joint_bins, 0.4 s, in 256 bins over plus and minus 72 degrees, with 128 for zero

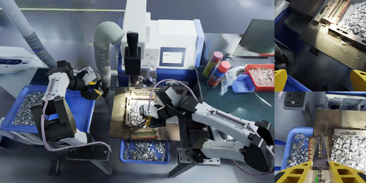R joints 50 66 46 -38 -28 -36, 119 -13 157, -6 67 -74, 100 9 0, 19. L joints 19 82 62 -59 44 75, 293 260 168, 35 -61 -71, -86 -50 1, 78. Camera -187 22 871, 55 2 -83, 4 -100 0

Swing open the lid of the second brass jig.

145 154 162 107 147 138 44 128 128 128 128 128 128 212
